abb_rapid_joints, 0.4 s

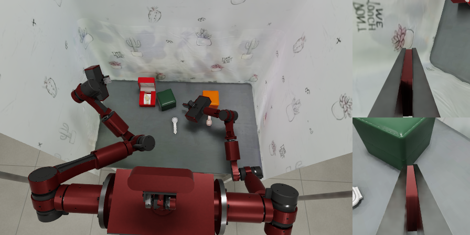R joints 126 -89 -99 -70 49 68 -53, 570 -69 76, 43 70 -57, 85 -52 1, 0. L joints -135 -134 68 -121 34 98 113, 601 356 303, 74 -8 -66, -66 -21 -72, 0. Camera -16 -35 1300, 38 1 -92, 5 -100 1
T_ROB_R: MoveAbsJ [125.6,-88.8,-99.4,-69.6,48.8,68.3,-53.0], vmax, fine, tool0;
T_ROB_R: g_MoveTo 0.0;
T_ROB_L: MoveAbsJ [-134.5,-133.8,67.6,-120.6,34.1,97.8,113.2], vmax, fine, tool0;
T_ROB_L: g_MoveTo 0.0;

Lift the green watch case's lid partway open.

T_ROB_R: MoveAbsJ [125.3,-89.0,-99.5,-69.5,49.3,67.9,-53.5], vmax, fine, tool0;
T_ROB_L: MoveAbsJ [-134.5,-133.8,67.6,-120.6,34.0,97.8,113.2], vmax, fine, tool0;
